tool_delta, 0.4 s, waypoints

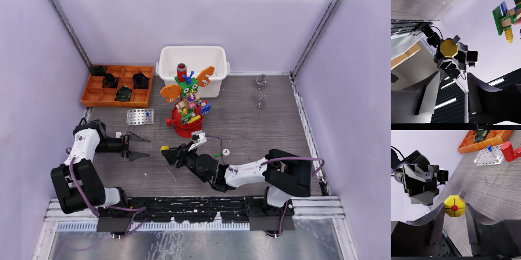R -104 787 356, -72 2 70, 52 68 52, 35. L -183 764 356, 91 38 16, 10 -58 81, 48. Camera 968, 0 87 49, 100 0 0

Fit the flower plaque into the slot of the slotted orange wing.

R535463500498474428485 L500500500500500500501
